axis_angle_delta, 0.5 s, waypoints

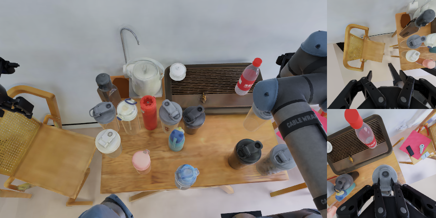R 425 -403 264, 0 1 -100, -40 -92 0, 34. L 397 447 354, 0 1 -100, -14 -99 -1, 87. Camera 63 13 997, 45 -3 -89, -7 -100 0

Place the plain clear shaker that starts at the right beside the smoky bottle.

right position: 0.0 0.0 1.1; rotation: 0.06 -0.12 -0.99 0.8; gripper: 0.0
left position: 0.0 0.0 -0.1; rotation: -0.17 0.68 0.71 0.2; gripper: 8.7
